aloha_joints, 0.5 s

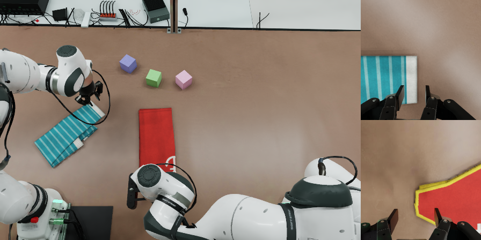R joints -46 -37 131 -116 40 134 -30, 24 57 58, -2 -1 -100, 100 2 -2, 65. L joints -32 13 13 -138 -6 150 -61, 470 379 63, 0 0 -100, 72 -69 0, 39. Camera -147 -15 1145, 44 -1 -90, 1 -100 2
[-0.564, 0.221, 0.234, -2.415, -0.098, 2.622, -1.061, 0.44, -0.811, -0.637, 2.289, -2.032, 0.702, 2.343, -0.531, 0.73]

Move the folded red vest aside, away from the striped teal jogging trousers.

[-0.564, 0.221, 0.234, -2.415, -0.098, 2.622, -1.061, 0.45, -0.865, -0.724, 2.358, -2.021, 0.771, 2.426, -0.588, 0.73]
